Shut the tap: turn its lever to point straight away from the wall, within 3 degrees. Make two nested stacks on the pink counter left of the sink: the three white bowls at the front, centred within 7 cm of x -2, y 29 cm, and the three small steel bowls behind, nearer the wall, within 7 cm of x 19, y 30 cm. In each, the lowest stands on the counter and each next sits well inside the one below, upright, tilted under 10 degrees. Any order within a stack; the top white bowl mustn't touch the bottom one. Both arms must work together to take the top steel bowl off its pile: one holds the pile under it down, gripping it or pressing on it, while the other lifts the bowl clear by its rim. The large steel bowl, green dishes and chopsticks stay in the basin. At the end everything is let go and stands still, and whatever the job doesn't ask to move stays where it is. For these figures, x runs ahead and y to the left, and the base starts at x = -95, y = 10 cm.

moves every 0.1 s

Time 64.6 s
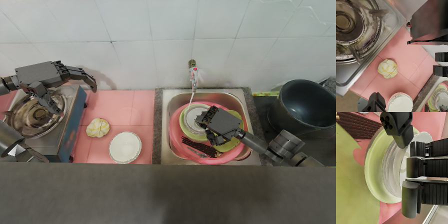C561 R540674322473596513539523411000e624625236 L408622331510594466542527586124e394621270 E500560

R500497500
hold
hold
hold
R500498500
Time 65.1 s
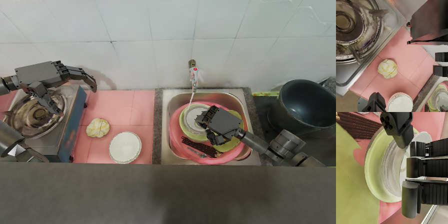C561 R540673322473596513539523411000e624625236 L408622331510594466542527586124e394621270 E500560

R500496500
R500493500
R500490500
R500492500
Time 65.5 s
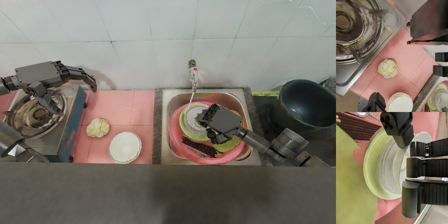C561 R540669322473595513539523411000e626624236 L408622331510594466542527586124e394621270 E500560

R500495500
hold
hold
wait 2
R500496500
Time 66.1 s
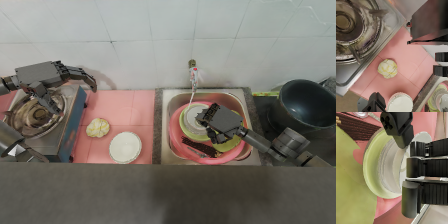C561 R540668322473596513539523411000e627623236 L408622331510594466542527586124e394621270 E500560

R500492500
R500485499
R499478498
R495472492502498501500
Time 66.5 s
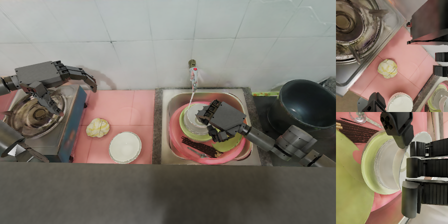C561 R539660321473595513540524411000e631622236 L408622331510594466542527586124e394621270 E500560

R492469487503497501500
R484471481504496501500
R477473477505494502500
R467478474504493502500
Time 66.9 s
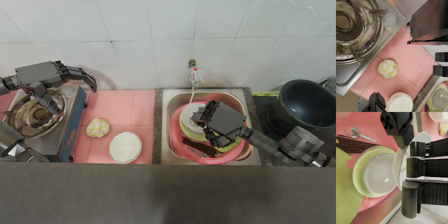C561 R530648312469594516546529416000e634621236 L408623331510594466542527586124e394621270 E500560

R460481475503493501500
R456484476502493501500
R453485476503493502500
R451486477503493502500
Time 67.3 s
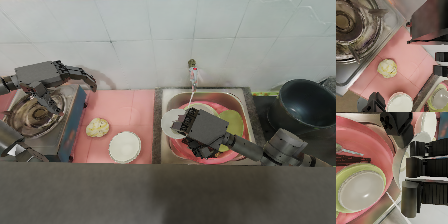C561 R510641301465593516554533423000e628623241 L408622331510594466542527586124e394621270 E500560

R451487477502493501500
R452489481502494501500
R453492484501495501500
R454495486500496500500
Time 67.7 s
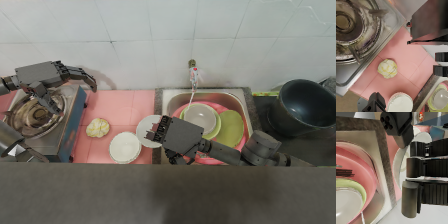C561 R489638293463592514561535429000e614626248 L408622331510594466542527586124e394621270 E500560

R454498488501497500500
R455499489501497500500
R455499489500497500500
R460499491
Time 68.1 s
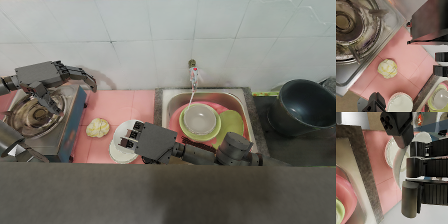C561 R470638289463592513564535431000e598627251 L408622331510594466542527586124e394621270 E500560

R465498492500498501500
R475499494
R485500497
R493499499
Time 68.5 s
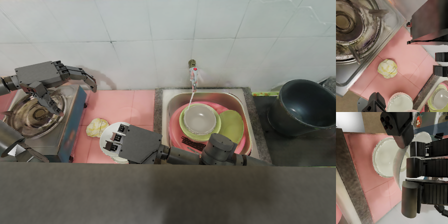C561 R461637287462592512565536433000e589627251 L408622331510594466542527586124e394621270 E500560

R498499499
hold
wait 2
R500506500
R500512500501500501500
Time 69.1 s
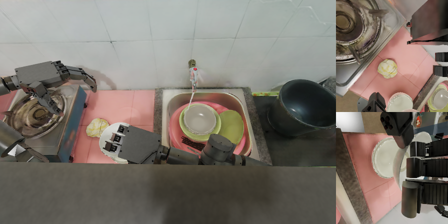C561 R460639287462592513565536433000e588627249 L408622331510594466542527586124e394621270 E500560

R501520500502500502500
R501527499
R500527498501500501500
R500524499502500502500
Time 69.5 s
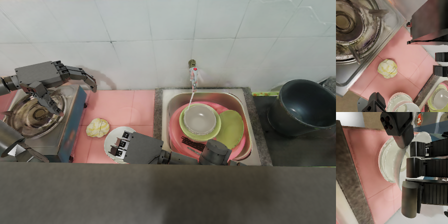C561 R461650287460590516564540434000e584628241 L408622331510594466542527586124e394621270 E500560

R500518499
R500514499
R500510500
R500507499
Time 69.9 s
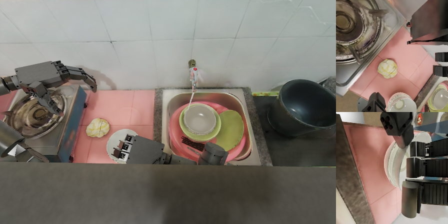C561 R461655287459590516563541434000e581627239 L408622331510594466542527586124e394621270 E500560

R500502499500499500514
R500496499500499500509
R502495499500500500510e501501494
R502495500500500500507e501501494
